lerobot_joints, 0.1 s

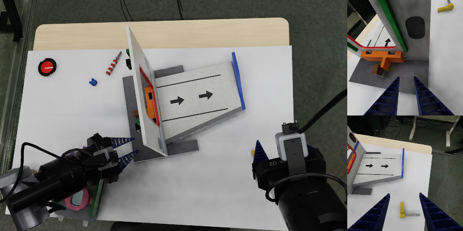R joints 49 -65 0 -138 -9 20 -50, 244 -319 201, 72 19 -66, 26 -97 0, 58. L joints -4 40 -58 -104 -3 14 86, 243 7 70, 45 -68 -57, -89 -38 -25, 30. Camera 155 -203 856, 21 13 -97, 3 -99 -13
{"right_j1.pos": 49.0, "right_j2.pos": -64.7, "right_j3.pos": 0.2, "right_j4.pos": -137.8, "right_j5.pos": -9.4, "right_j6.pos": 19.5, "right_j7.pos": -50.5, "right_grip.pos": 56, "left_j1.pos": -4.3, "left_j2.pos": 40.5, "left_j3.pos": -57.7, "left_j4.pos": -104.4, "left_j5.pos": -3.0, "left_j6.pos": 14.4, "left_j7.pos": 86.4, "left_grip.pos": 29}

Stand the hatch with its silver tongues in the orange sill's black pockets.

{"right_j1.pos": 49.0, "right_j2.pos": -64.7, "right_j3.pos": 0.2, "right_j4.pos": -137.8, "right_j5.pos": -9.4, "right_j6.pos": 19.5, "right_j7.pos": -50.5, "right_grip.pos": 56, "left_j1.pos": -0.4, "left_j2.pos": 39.9, "left_j3.pos": -55.3, "left_j4.pos": -116.0, "left_j5.pos": -0.6, "left_j6.pos": 34.1, "left_j7.pos": 82.6, "left_grip.pos": 29}
